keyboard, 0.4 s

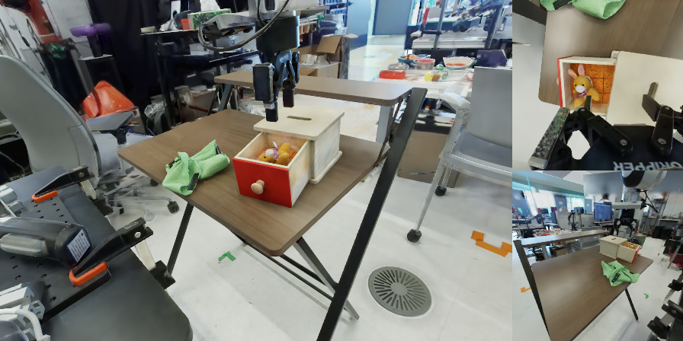R 32 177 519, -1 100 0, 46 0 89, 81. Camera 323, -5 50 86, 100 9 0

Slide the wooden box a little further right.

> d6 f14 w5 e3 x1
